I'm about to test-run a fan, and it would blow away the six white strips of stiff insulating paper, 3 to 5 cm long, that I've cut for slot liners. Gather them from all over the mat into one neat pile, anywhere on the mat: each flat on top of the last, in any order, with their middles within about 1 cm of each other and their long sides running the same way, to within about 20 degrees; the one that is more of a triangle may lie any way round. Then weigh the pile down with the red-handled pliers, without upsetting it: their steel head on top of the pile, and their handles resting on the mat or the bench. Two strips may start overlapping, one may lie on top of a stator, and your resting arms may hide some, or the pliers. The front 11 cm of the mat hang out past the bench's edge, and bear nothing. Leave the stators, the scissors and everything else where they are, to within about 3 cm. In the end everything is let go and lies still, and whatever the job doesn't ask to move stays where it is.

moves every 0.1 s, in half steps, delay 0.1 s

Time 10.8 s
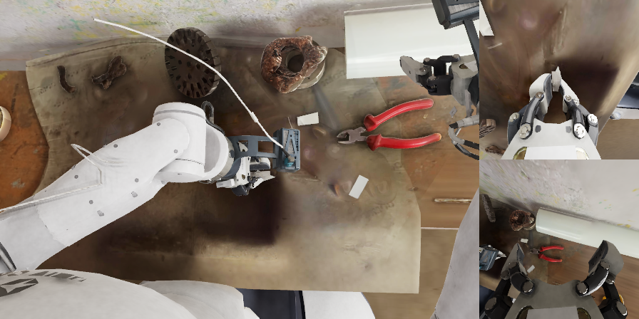C571 R535654323481560578597501524126e518648209 L462712292530595499498499400013e382631249

L502498500502502500525
L496478498500502500518
L486460499
L460466503500508498500
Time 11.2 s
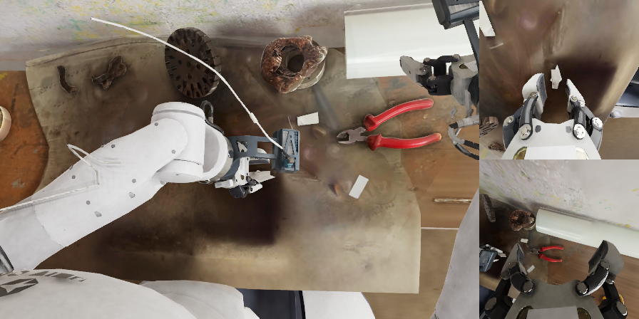C571 R535654323481560578597501524126e518648209 L461708292530595499497500400038e379631249

L436482505500518498500
L420490506500520500500
L454490507502512500500
L454494507502512500500e453474521
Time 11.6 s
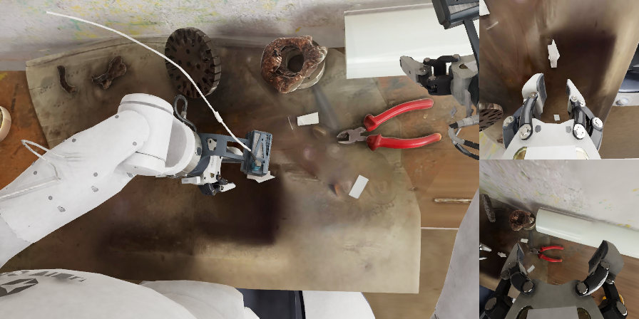C571 R535654323481560578597501524126e518648209 L449705292530595495486500401038e368628250

L442496504500518500500e442464528
L417502510502520504500
L444500506502514502500
L444500504500514502500
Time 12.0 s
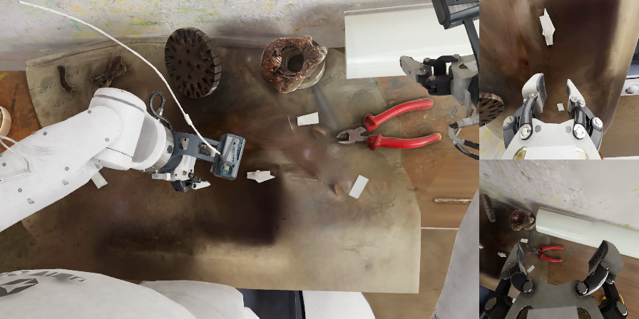C571 R535654323481560578597501524126e518648209 L437705293529595492475500403038e359622253

L438498503500520500500e452454526
L420500508500520502500e444444528
L438500509502514504500
L444500504500514502500
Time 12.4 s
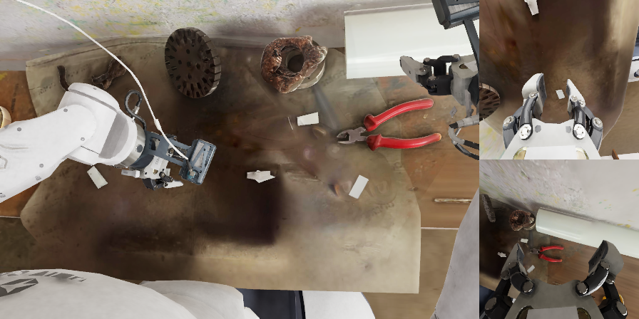C571 R535654323481560578597501524126e518648209 L425705294528595489463500407038e350614256

L438498501500520500500e463456515
L420500506500520502500e459444519
L438502507502514504500
L440502504500514502500
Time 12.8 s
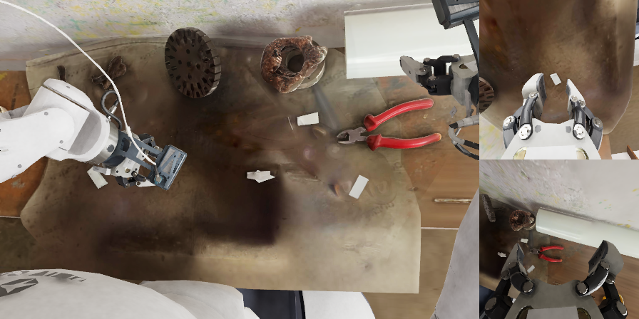C571 R535654323481560578597501524126e518648209 L413705294526595486452500413038e344607258

L436500501500518500500
L418500506500518502500e473444518
L442500504500512502500e486450523
L436500509500514504500
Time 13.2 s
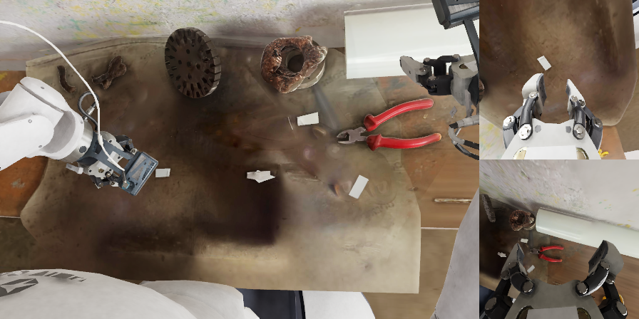C571 R535654323481560578597501524126e518648209 L401705295525595482442501419038e340600260

L432502505500520502500
L426502507500518504500
L440500504500512502500
L456508503500510500500e501472516
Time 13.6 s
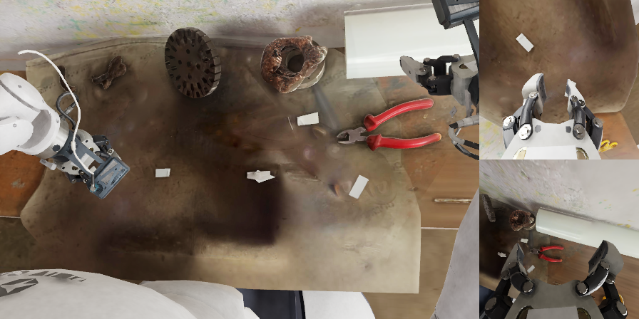C571 R535654323481560578597501524126e518648209 L389705295523595479432500427038e338594262

L464516503500510502500e508478522
L468516502500512504500
L478512502500510502500
L484510501500506500500
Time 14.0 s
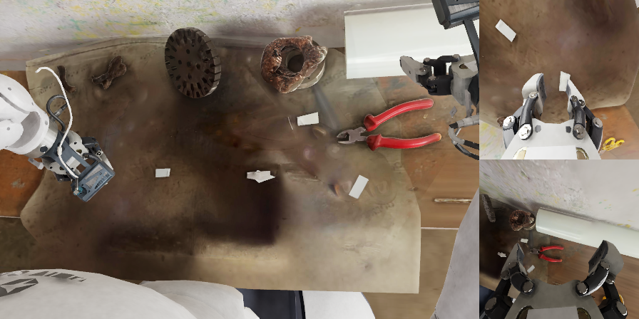C571 R535654323481560578597501524126e518648209 L383708296520595478427500432038e339591264

L488510503500506500500
L486510503
L488508503500504500500
L488508501500506500500e509492511
